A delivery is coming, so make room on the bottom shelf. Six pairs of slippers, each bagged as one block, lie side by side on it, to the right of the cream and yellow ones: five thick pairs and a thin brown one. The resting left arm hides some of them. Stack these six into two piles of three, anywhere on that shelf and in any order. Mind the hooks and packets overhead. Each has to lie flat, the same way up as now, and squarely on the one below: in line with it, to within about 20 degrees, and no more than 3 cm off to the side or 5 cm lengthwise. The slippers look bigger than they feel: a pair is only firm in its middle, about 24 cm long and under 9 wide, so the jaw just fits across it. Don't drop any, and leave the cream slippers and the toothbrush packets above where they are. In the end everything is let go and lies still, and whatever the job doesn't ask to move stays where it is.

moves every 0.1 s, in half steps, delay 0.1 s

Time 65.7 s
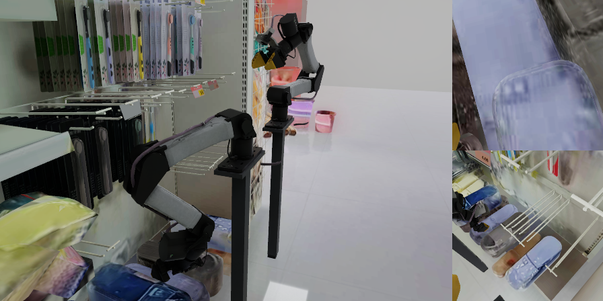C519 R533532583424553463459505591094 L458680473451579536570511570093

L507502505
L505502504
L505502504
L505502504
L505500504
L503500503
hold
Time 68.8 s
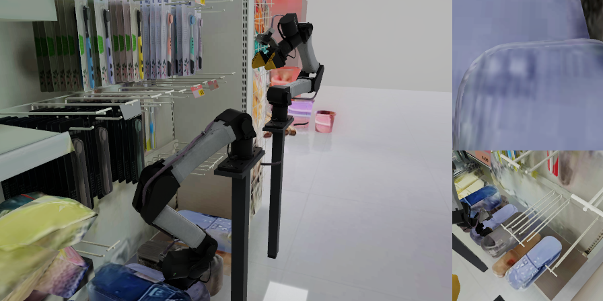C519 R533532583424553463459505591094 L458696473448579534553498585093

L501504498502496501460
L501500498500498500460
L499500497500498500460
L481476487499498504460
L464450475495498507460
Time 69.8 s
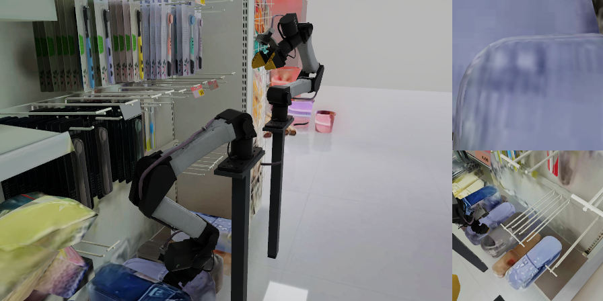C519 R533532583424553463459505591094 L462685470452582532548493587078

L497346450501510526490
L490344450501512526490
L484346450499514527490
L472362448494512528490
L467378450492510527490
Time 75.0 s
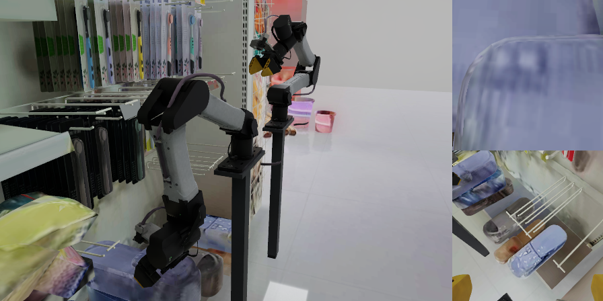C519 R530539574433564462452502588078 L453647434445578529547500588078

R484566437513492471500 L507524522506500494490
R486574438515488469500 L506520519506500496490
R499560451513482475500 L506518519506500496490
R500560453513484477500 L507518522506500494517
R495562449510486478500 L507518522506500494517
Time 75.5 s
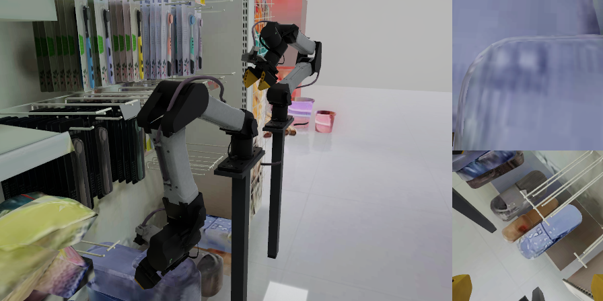C519 R526549562447577465448503586078 L453648434445578530547500588079

R492576444516486474500 L508516520506500496514
R499564461514488478500 L510516514503500492500
R503564463512488479500 L506498502500498494500
R498566457509490482500 L500480494498498495500
R498580453513488477500 L496464488
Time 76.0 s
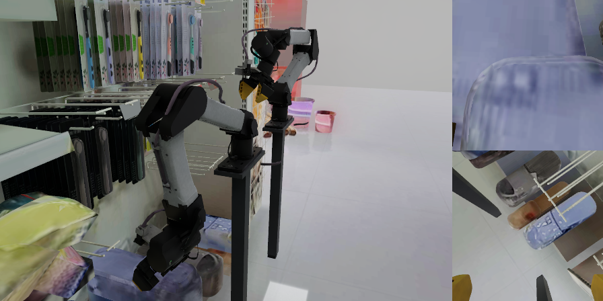C519 R523558553457584467444504583078 L453649436444577532547498588093

R500588458513490475500 L496444488495500496500
R500588460513490477500 L498430487492500497500
R503578469509492480500 L500434487492500497500
R504578472509492480500 L506438494495500496500
R502580471509492480500 L511440504498500495500
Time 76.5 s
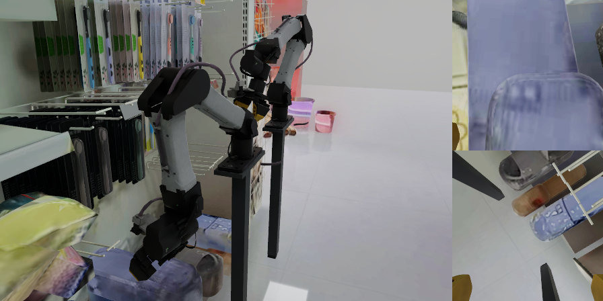C519 R519575543471592473441505581078 L452640435444577532547497588093

R502572477509494482500 L511446504
R502576484509496482500 L508464496
R499578480506498483500 L506478496
R501572485506498483500 L507486498
R501574490507498481500 L507488498
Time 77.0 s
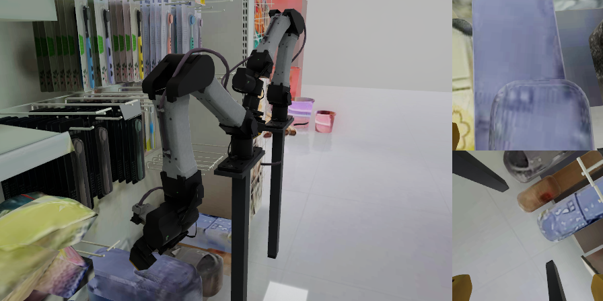C519 R517589535479595476440507579078 L452634436444577532547497588093

R495576485504500484500 L506486496
R494568487503500486500 L506486496
R490568486503502486500 L505490493
R484568479500504487500 L504496495
R481562481500504489500 L504500499
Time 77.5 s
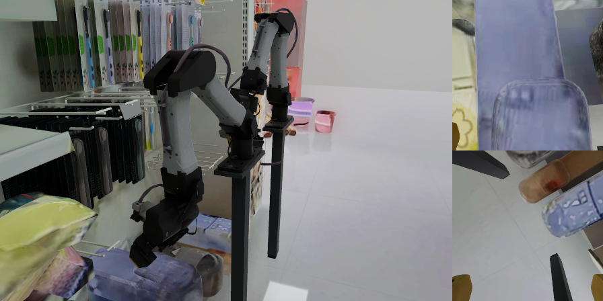C519 R516604532488597480440509579078 L453632435445578531546498588093

R482564479499506491500 L504502501
R479568476499508491500
R480568478499510491500
R483572483499514491500
R481576482498516493500
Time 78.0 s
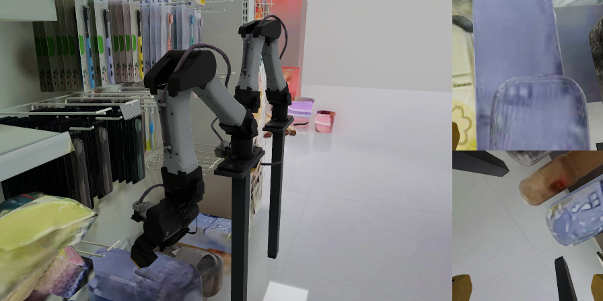C519 R513618528491598481442511581078 L453632436446578531546497589093

R483578483500516494500
R488580487502520494500
R488582487501524496500
R489586490503526499500
R492560497503520499500
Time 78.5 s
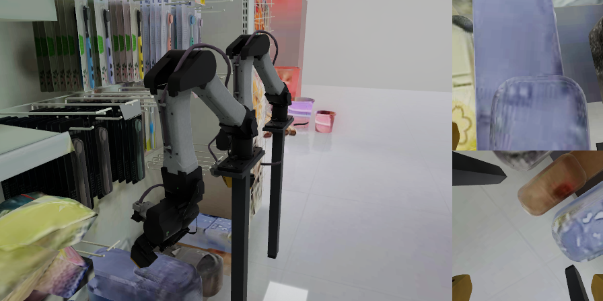C519 R510633524492598481449512585078 L453632436446578531546497589093

R495562502505524504500
R491570501504528508500
R492584506506532508500
R494590523507540509500
R486588527509546512500
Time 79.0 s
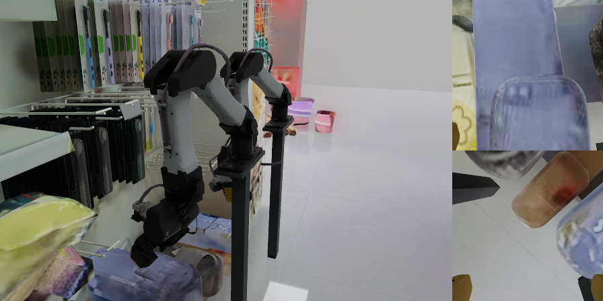C519 R509649523487598483463511592078 L453632436446578531546497589093

R485566524507540511500
R478564526507542511500
R468568525506546513500
R472556524505538510500
R470560530507540511500
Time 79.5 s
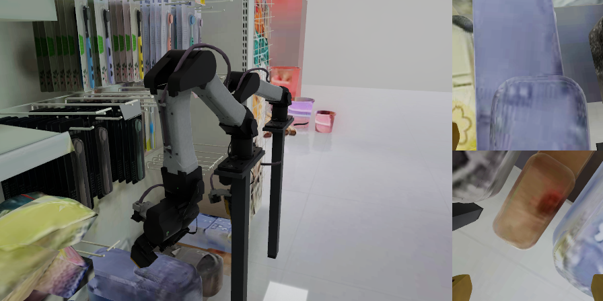C519 R506664525478597490485506599078 L453632436446578531546497589093

R460564528507544511500
R464556523505538510500
R459556532510544508500
R452560534513550507500
R438558525512556508500
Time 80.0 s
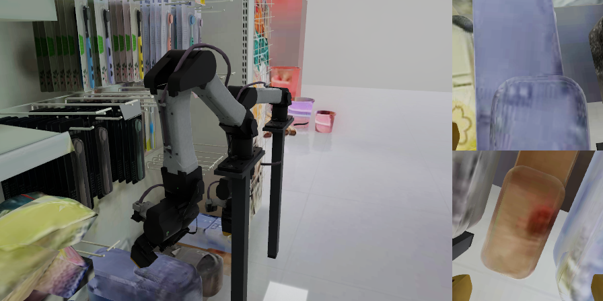C519 R501674526473596497503504600078 L453632436446578531546497589093

R435550521514558509500
R452530521510544508500
R453524517507540509500
R460524522509538503500
R463526525510536501500
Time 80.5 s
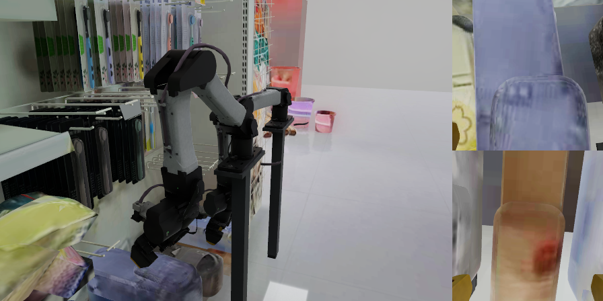C519 R491682524472595510529498596078 L453632436446578531546497589093

R473528527507526505500
R484530526506518506500
R496532530508512503500
R499532532508510501500
R498530529506508502500
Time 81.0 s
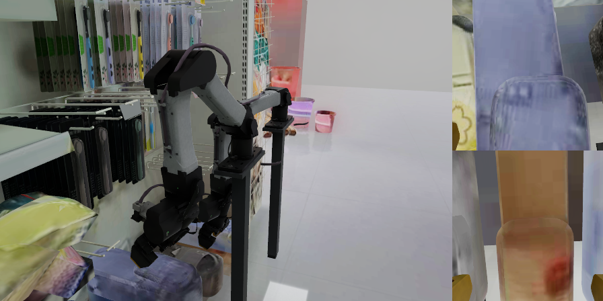C519 R487686524473595516541497591078 L453632436446578531546497589093

R495528526506508502500
R498528529506508502500
R496520528506508502500
R498516529506508502500
R496512528506506502500
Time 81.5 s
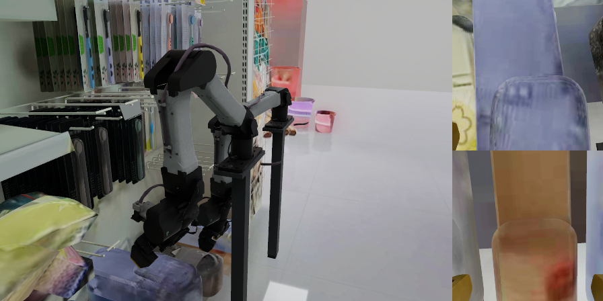C519 R487690524473595516542497591078 L453632436446578531546497589093

R497510527506506502500
R498510529508506501500
R498510529508506501500
R498510525506506502500
R500506517
R499502508
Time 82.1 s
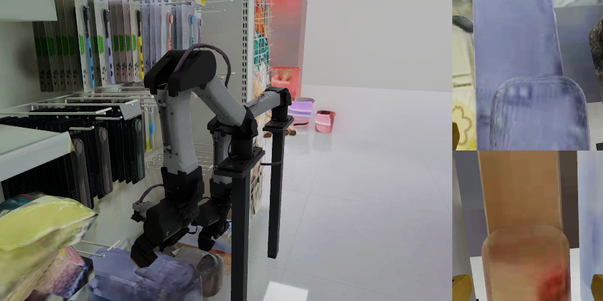C519 R486691527473595518544495589078 L453632436446578531546497589093

hold
hold
hold
hold
R499514497
R498528495497500501500
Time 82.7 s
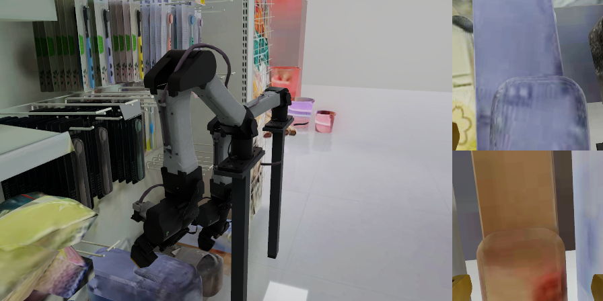C519 R486691527473594519545495589078 L453632436446578531546497589093

R501538498
R505542504
R505542504497498501500
R502542501
R504536501
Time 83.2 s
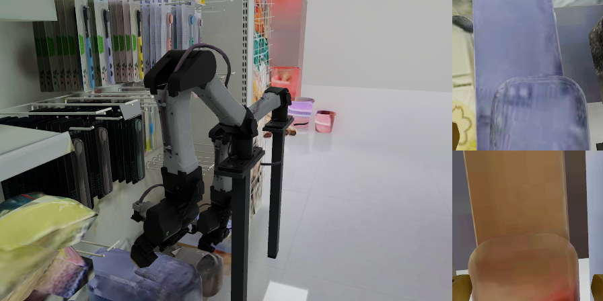C519 R486698527472594518545496589078 L453632436446578531546497589093

R501530498497498501500
R499524496
R498522495497498501500
R503524499
R508524503496498499500
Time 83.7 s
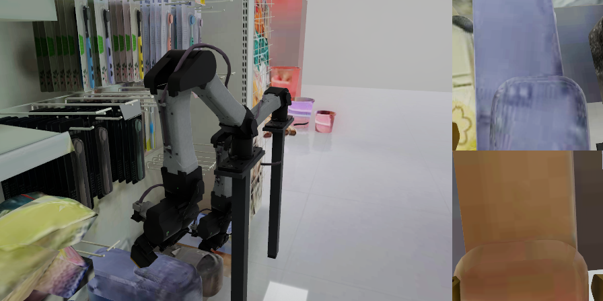C519 R485704527470594517545498589078 L453632436446578531546497589093

R508522501496498499500
R504524499496498501500
R505520498
R505514498
R503508497
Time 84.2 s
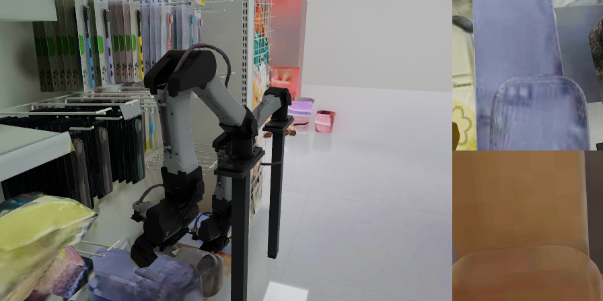C519 R485708527469594516545500589078 L453632436446578531546497589093

R503506497
R503504497
R503502497
R503502497
R503502497
R503502497
R503502499
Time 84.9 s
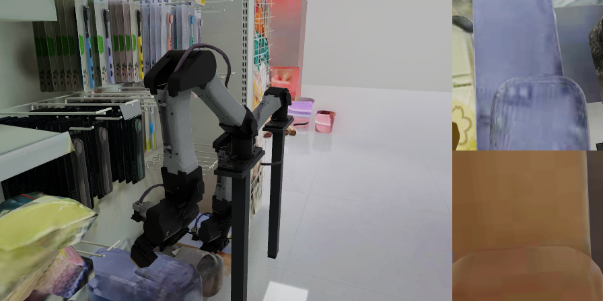C519 R485708527469594516545500589078 L453632436446578531546497589093

hold
hold
hold
hold
R501500503500500500460
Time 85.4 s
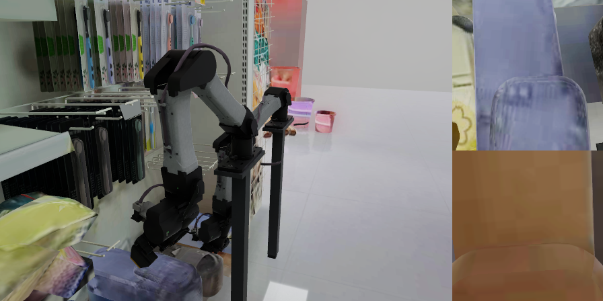C519 R486708526469594515545501589078 L453632436446578531546497589093

R501500503500500500460
R502500505503502499460
R503500503503502499460
R503500503503502499460
R502500501500500500460
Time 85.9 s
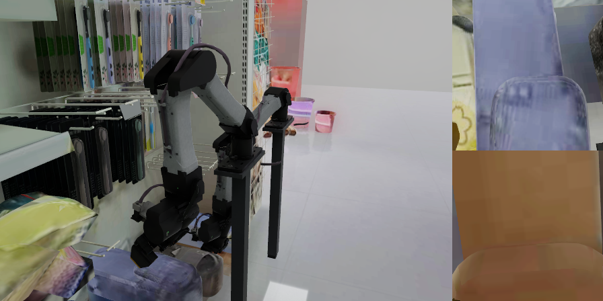C519 R485708526469594514545501590058 L453632436446578531546497589093

R500500500500500500460
R488478487499500502490
R474454472496500505490
R474434472496500505490
R468418465495500507490
R449384448496500511490
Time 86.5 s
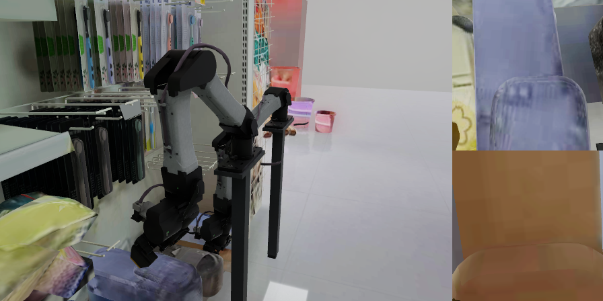C519 R489707530473595517544496590058 L453632436446578531546497589093

R430356435497500514490
R427378431496500518490
R424384426497500520490
R436390435502498518490
R445394440505496517490
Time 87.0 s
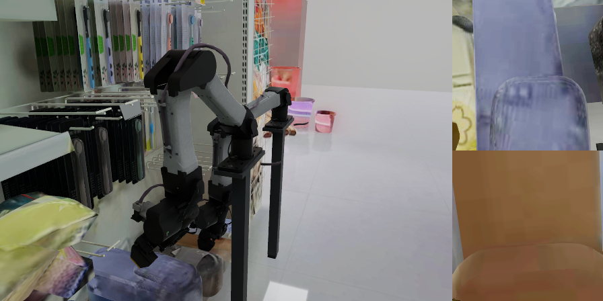C519 R485691525474595518544495590058 L453632436446578531546497589093

R440396430501496520490
R436400418498494523490
R435402409496492524490
R428406400491490526490
R423404396489490526490
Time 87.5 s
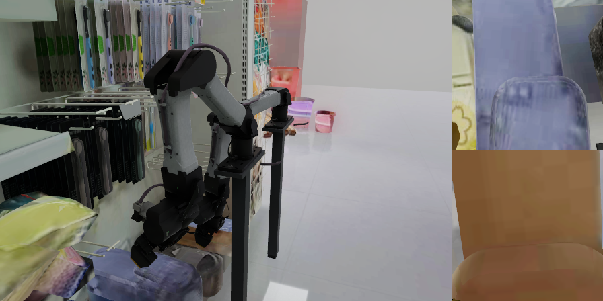C519 R483683521475594523542489590058 L453632436446578531546497589093

R429412407489492526490
R426410405489490526490
R426410403487488523490
R418408396486486521490
R426414405486488521490
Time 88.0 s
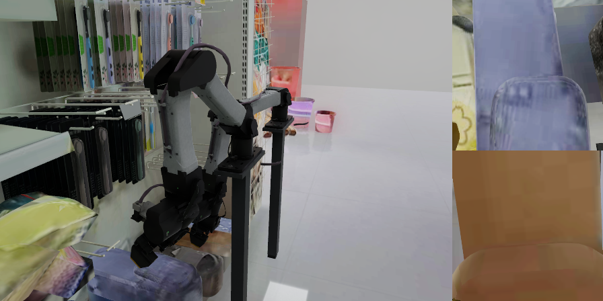C519 R479678515473594520539492592058 L453632436446578531546497589093

R420414403482486519490
R430440422485488514490
R434458430484488509490
R442474441486490510490
R460496469492494506490
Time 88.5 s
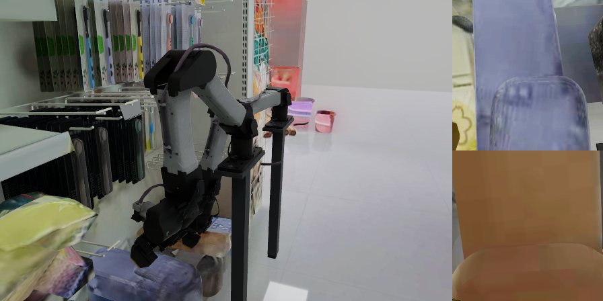C519 R471673504470595512533499594058 L453632436446578531546497589093

R479512493
R487512495
R484504490500498506490
R474492478497498509490
R468486471496500511490
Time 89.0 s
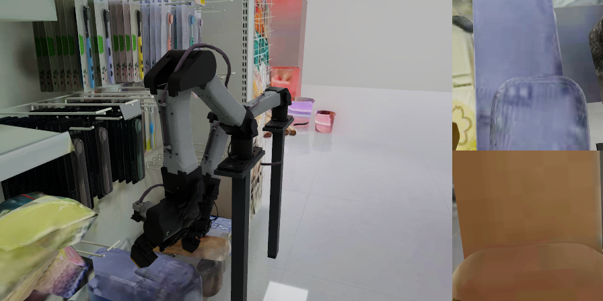C519 R472679506473595512532497595058 L453632436446578531546497589093

R468486471496500511490
R471486475496500511490
R474482478496500511490
R476480479497498509490
R476480479497498509490
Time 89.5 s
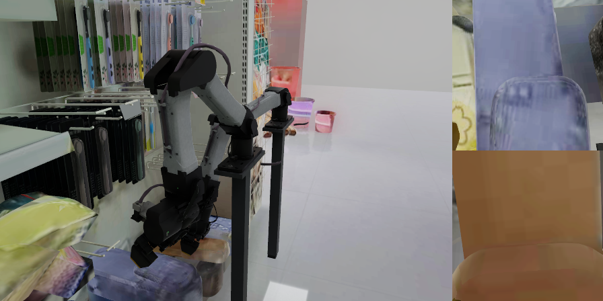C519 R471680505472595512532498595058 L453632436446578531546497589093

R475480480497500509490
R475480480497500509490
R477482481497500509490
R480484484499500510490
R484486490499500508490
R488488492
R492490493
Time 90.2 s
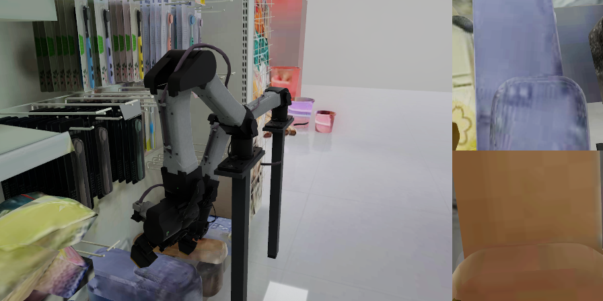C519 R469679504469595511532500595058 L453632436446578531546497589093

R494492494
R496492492
R496492492
R498494493
R498494495
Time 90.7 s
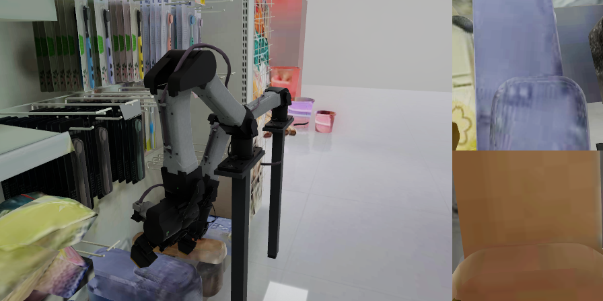C519 R468679504468594511532500595058 L453632436446578531546497589093

R496494494
R496494494
R498494495
R498494495
R497494497
R497494497
R497494497
R497494497
R497496497
R498496495
R497496497
R495504496
R496512494
R496520494
R506534506
R524550528507500492490
R540566544512500490490
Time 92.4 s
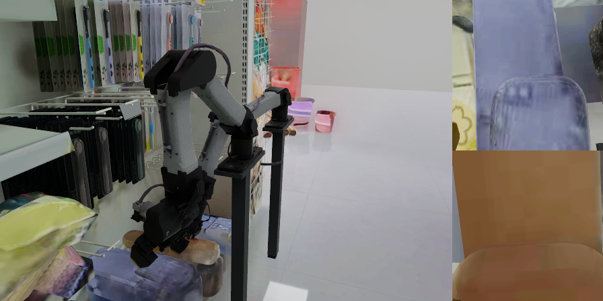C519 R462674497463593505532507594058 L453632436446578531546497589093

R544568550513498488537
R539562546512498490537
R535554540510500491528
R538556537508500488500
R542558538508500488500
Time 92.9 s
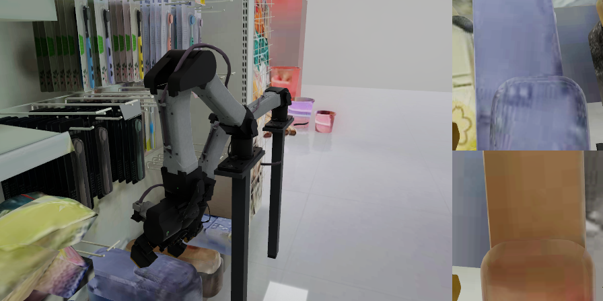C519 R462675498463593507532506595093 L453632436446578531546497589093

R540552538508500488500
R529534525505500491500
R506492500499500496500
R491464484496500499500
R491442484
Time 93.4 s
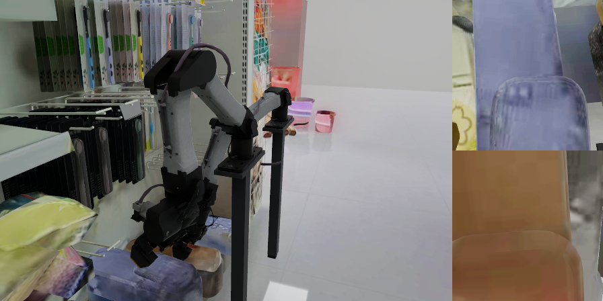C519 R466682502466593511532501595093 L453632436446578531546497589093

R487418478
R486416485495504515500
R483426488494510530500
R489446517499516538500
R502462541503520539500
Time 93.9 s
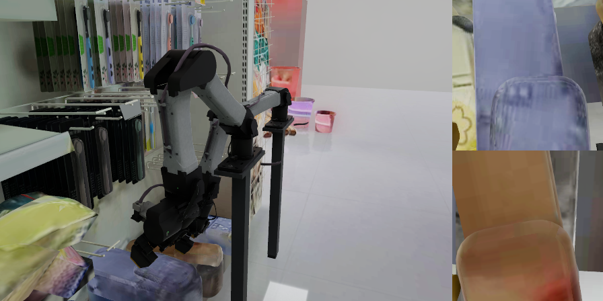C519 R468676506462592512534502594093 L453632436446578531546497589093

R509468558504522537500
R505464563504522536500
R493456538500518530500
R490450533499516527500
R495448532494516528500
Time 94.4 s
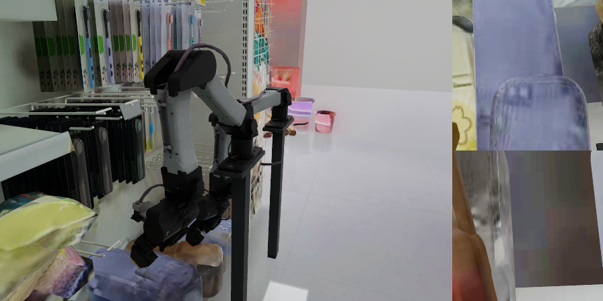C519 R475678522450584521543503590093 L453632436446578531546497589093

R501450545496516528500
R496458528496512522500
R501460532498512518500
R504460536496512518500
R513460552496514518500
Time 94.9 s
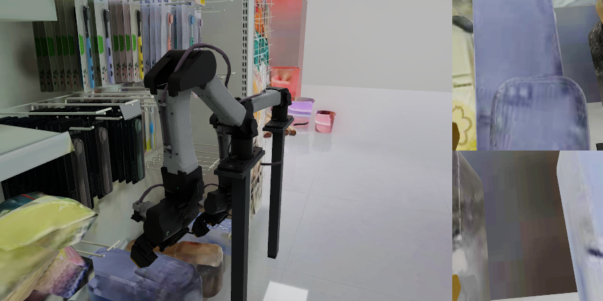C519 R480677533443578525548507588093 L453632436446578531546497589093

R504462536496512516500
R502462535495512513500
R503460539493512514500
R510460555495514513500
R500464540496514511500
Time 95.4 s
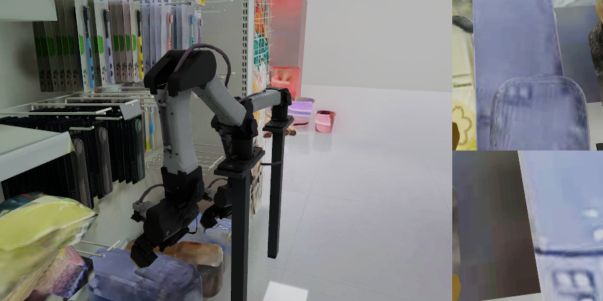C519 R487675544441576527551509585093 L453632436446578531546497589093

R500470542497514509500
R496472541495514507500
R498476546496514505500
R502480547497514501500
R499482533495510502500
